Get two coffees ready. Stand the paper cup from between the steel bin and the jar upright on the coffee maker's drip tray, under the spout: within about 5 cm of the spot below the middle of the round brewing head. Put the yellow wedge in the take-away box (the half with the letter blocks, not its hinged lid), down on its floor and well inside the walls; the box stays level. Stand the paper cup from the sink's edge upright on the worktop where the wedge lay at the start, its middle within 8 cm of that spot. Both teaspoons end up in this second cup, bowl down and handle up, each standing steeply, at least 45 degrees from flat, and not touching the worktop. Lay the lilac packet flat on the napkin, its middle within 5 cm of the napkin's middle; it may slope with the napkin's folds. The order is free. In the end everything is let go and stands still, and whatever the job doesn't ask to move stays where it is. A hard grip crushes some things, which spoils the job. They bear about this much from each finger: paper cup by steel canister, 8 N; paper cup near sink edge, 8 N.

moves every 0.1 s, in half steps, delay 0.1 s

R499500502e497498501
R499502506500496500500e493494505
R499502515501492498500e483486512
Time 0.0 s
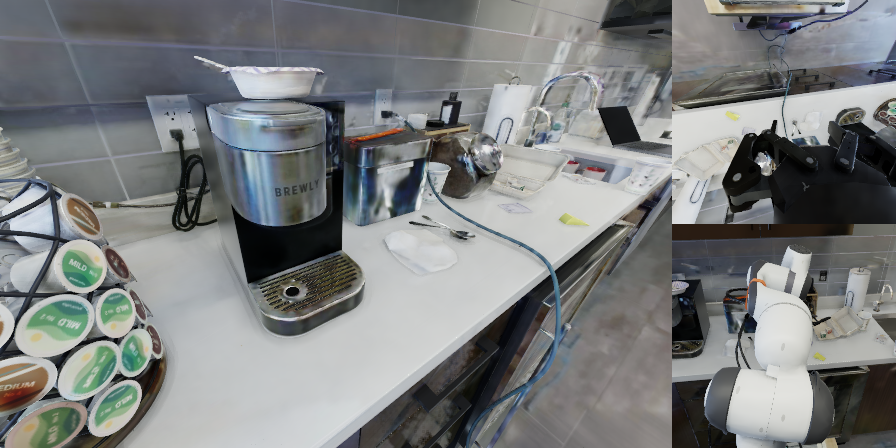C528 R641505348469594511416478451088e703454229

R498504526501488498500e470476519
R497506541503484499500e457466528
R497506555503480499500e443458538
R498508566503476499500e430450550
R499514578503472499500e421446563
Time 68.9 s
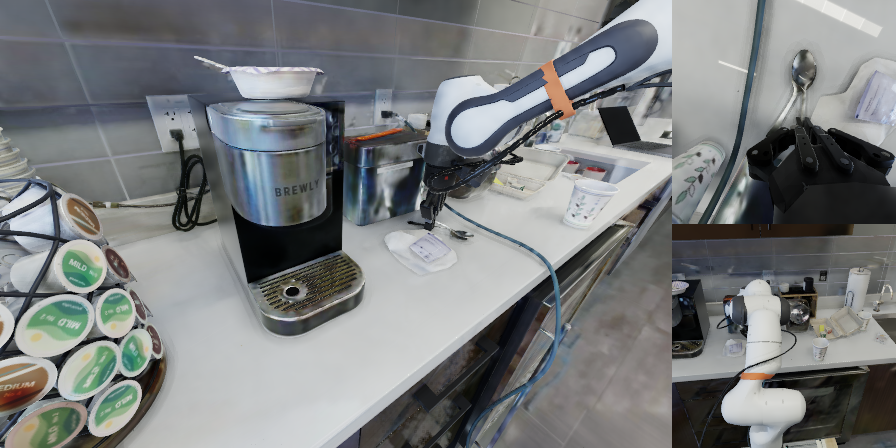C528 R563587409499600499439498421011e638472325

R569358492520524501490
R595366494528534503490
R612386492532542503490
R618402493537546503490
R620410493539546502490
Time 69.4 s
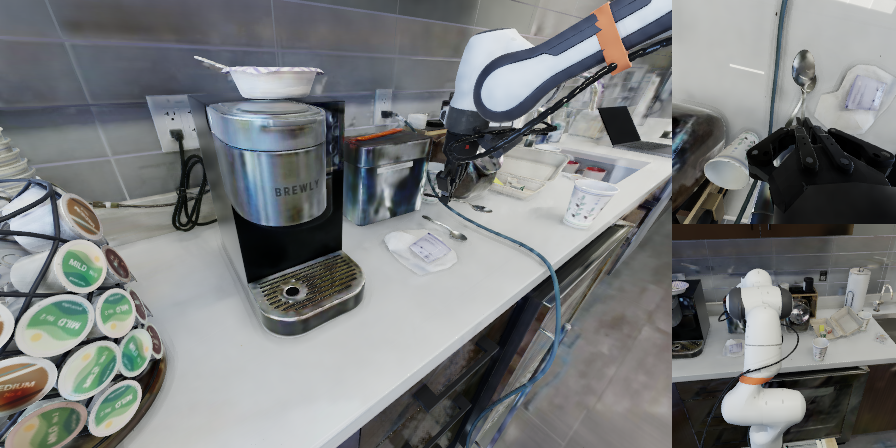C528 R575567412499599512426507433011e644459316

R616412492541546503490
R610410491542546506490
R606408489542544506490
R605408488541544507490
R603408487541544507490
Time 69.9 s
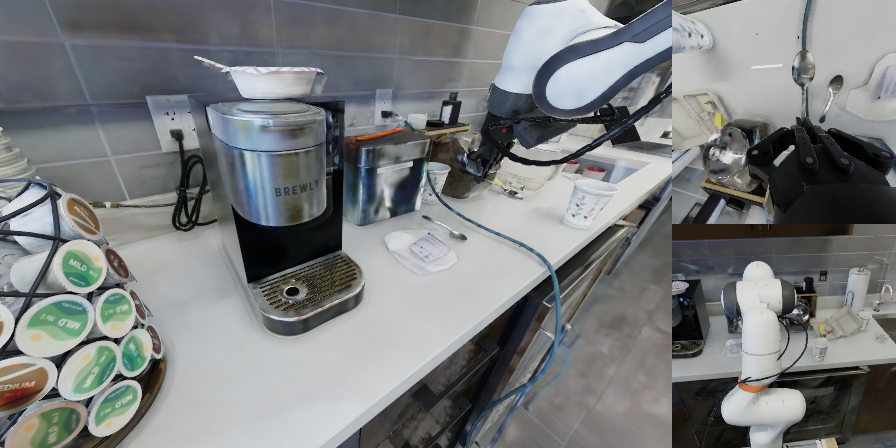C528 R594553416507594534411521459011e653448303

R602412489540544509490
R599414490540542509490
R597422491538540510490
R592430491538536510490
R573446490531528509490
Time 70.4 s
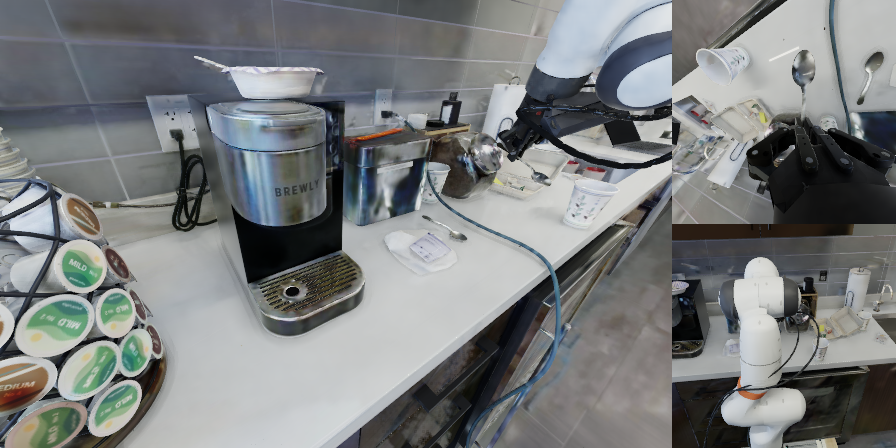C528 R613540418518584551404527490011e660442293

R574454491529526510490
R579456495530528511490
R573460497529526510490
R578464497529526508490
R582468497529526508490
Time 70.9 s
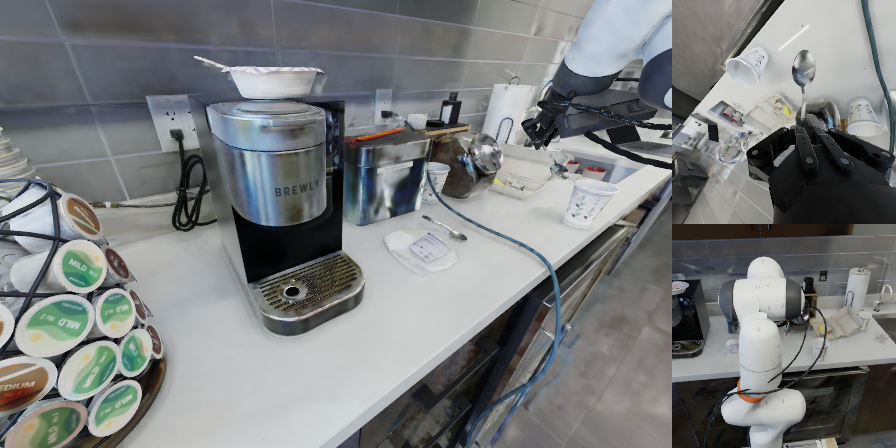C528 R627534421527575560404525511011e664440288

R581472496528524507490
R586472499528526507490
R590472499528526507490
R586474499526526506490
R589474498528526507490
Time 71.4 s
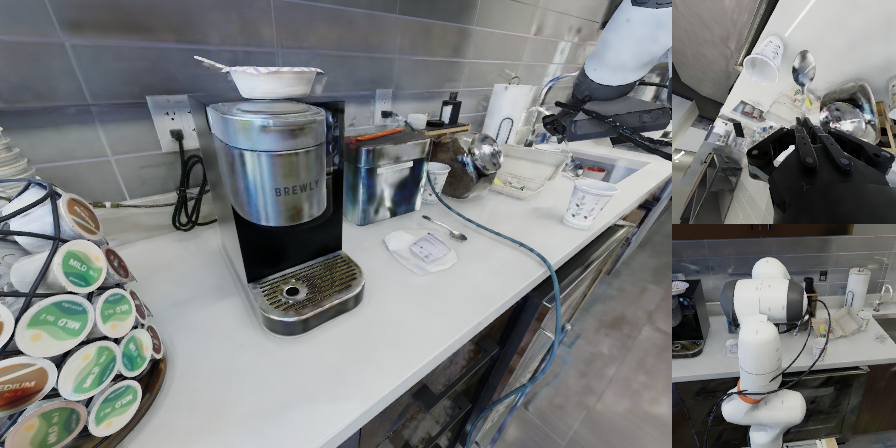C528 R644532425537566565407521531011e667440286

R589474498529526506490
R584476498529526506490
R586476499529526506490
R586476499529526506490
R580478500526524506490
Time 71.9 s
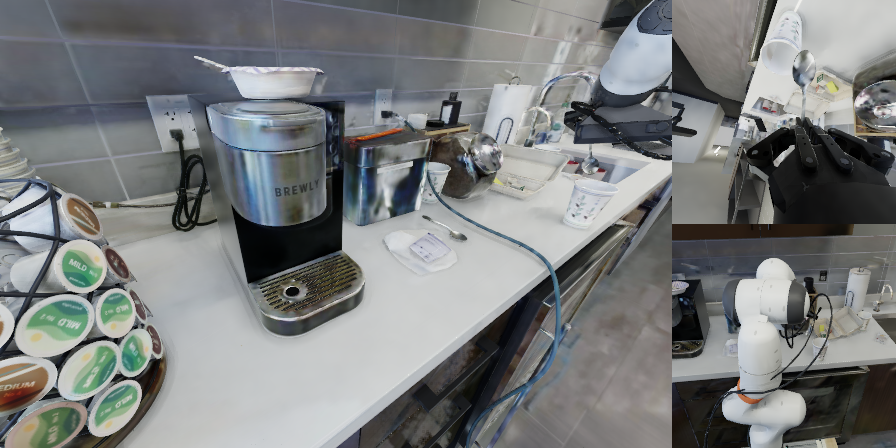C528 R661529428549556567415514550011e668440287

R584482502528524507490
R585486505529526506490
R580490505527524505490
R555526501522518505490
R532556498518512505490
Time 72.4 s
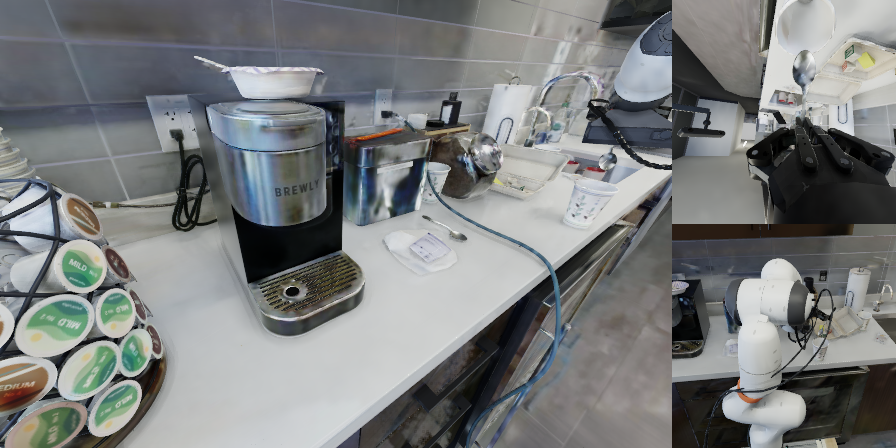C528 R677527430559547565425505565011e669440289

R516578495513508505490
R505592491509504505490
R496592489507502504490
R491582487505500503490
R490554488505498503490
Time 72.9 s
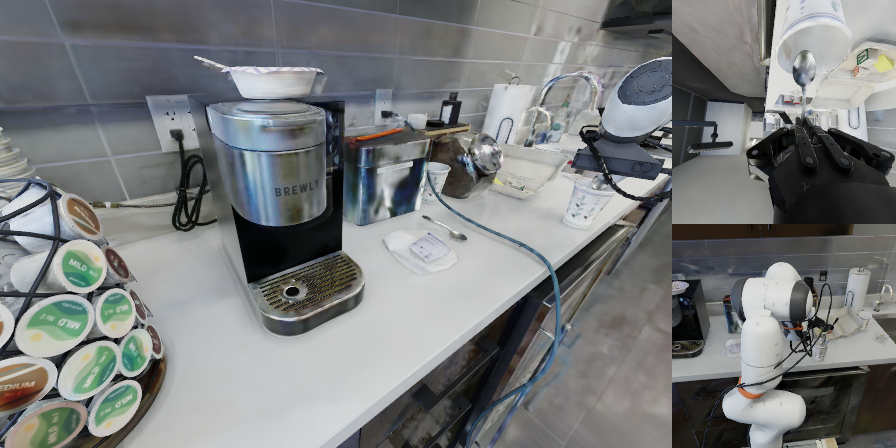C528 R680543429562545564428502569011e666443296

R488542489505498503490
R485534490505498503490
R486532488504496504490
R487526491504496504490
R488522489504496504490
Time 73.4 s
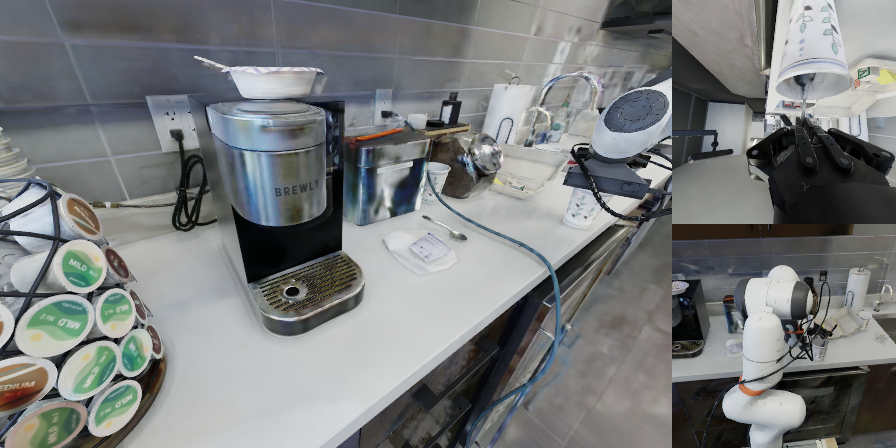C528 R679551429563545564428502569011e665445301

R488520489504496504490
R488518489504496504490
R488514489504498504490
R488514489504498504490
R486514488505496503490
